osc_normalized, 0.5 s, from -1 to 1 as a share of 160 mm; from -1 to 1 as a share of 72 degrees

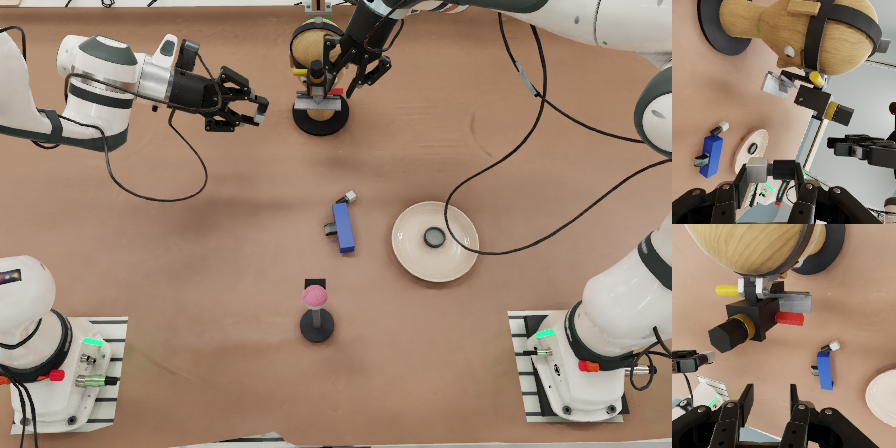R 443 -43 301, -28 39 -88, -9 -92 -38, 40. L 425 122 257, -1 -91 -42, 33 -40 85, 48. Camera -202 -9 1072, 42 -2 -91, -3 -100 1

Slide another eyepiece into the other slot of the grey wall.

[-0.193, -0.183, -0.745, 0.015, 0.305, -0.315, 0.10, 0.000, 0.000, 0.000, 0.000, 0.000, 0.000, 0.82]
